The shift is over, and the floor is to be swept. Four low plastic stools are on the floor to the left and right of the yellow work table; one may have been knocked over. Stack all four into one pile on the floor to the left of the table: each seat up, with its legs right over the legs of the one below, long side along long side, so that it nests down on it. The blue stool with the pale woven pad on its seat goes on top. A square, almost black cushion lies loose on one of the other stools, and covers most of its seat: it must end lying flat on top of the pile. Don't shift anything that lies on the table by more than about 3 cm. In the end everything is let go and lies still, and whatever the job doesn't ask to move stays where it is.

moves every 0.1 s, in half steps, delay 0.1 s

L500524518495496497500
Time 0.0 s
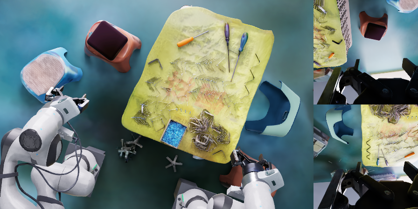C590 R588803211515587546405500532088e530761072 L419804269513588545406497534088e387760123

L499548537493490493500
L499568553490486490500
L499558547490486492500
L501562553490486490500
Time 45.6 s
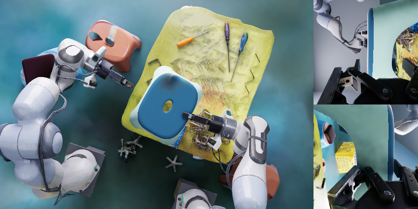C590 R525833245405500530500400500046e560740157 L476833271585501448498600500088e396749225

L574490464503494495500
L575490466503494495500
L567490470503494495500
L558490476505494495500
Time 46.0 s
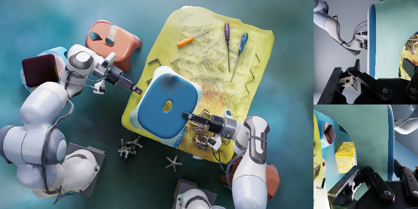C590 R525833245405500530500400500046e560740157 L488833264585501448498600500088e400747222

L542488487505494495500
L537488490505494495500
L534488495503494495500
L534488495503494495500
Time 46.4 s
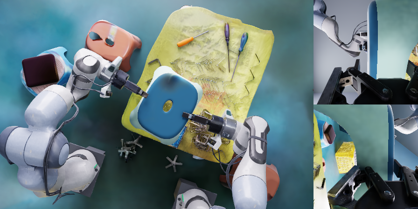C590 R525833245405500530500400500046e560740157 L492833261585502448498600500088e402746221

L528488498503494495500
L528486498503494495500
L526486499503494495500
L528486498503494495500
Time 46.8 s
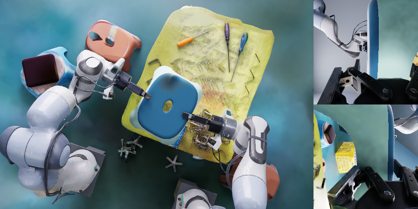C590 R525833245405500530500400500046e560740157 L495834260585502448498600500088e403745221

L524486499505494495500
L523486501505494495500
L521486502505494495500
L519486504503494495500
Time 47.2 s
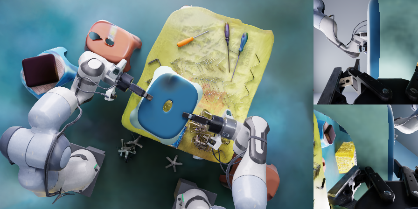C590 R525833245405500530500400500046e560740157 L497834259586502448498600500088e404745220

L517486505503494495500
L515486505503494495460
L515486505503494495460
L513486505503494495460
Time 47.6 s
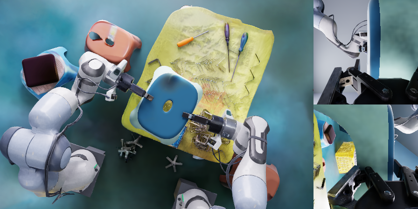C590 R525833245405500530500400500046e560740157 L497834258586502448498600500072e404745220

L514486507503496495460
L511490504503496495460
L507494503504498497460
L505496503502498498460
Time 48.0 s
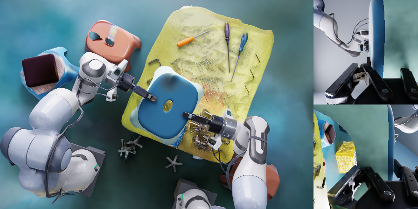C590 R525833245405500530500400500046e560740157 L498832259586502450499600501046e404744219

L504496501502500498460
L502496502502500498460
L502496502
L502496502
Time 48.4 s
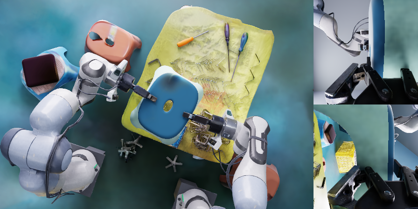C590 R526833245405500530500400500046e560740157 L499832259587501450499600501046e405744219

R496500499 L502496502
R496500499 L502496502
R496500499500498500540
R496500499500498500540
R496500499500498500540
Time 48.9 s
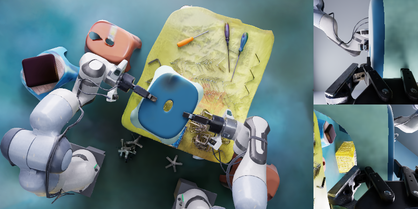C590 R525832245405499530500400499055e560740157 L499832259587501450500600503046e405744219

R498504502498500498533
R505508503497502496521 L496496503
R509508504499502496509 L493496506
R509508504 L493496506
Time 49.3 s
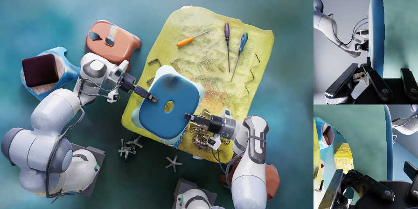C590 R524832245404499528501400500088e560740157 L500832258587501450500600504046e405744219

R509508504 L495496505
R509506504 L495496503
R507504503 L496496503
R506502501 L496496501
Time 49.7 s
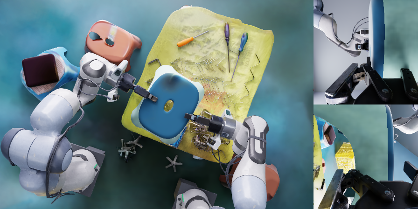C590 R524833245404500529500400500088e560740157 L499832259587502451500600503046e405744219

R504500501 L498496498
L499498496
L499498496
hold
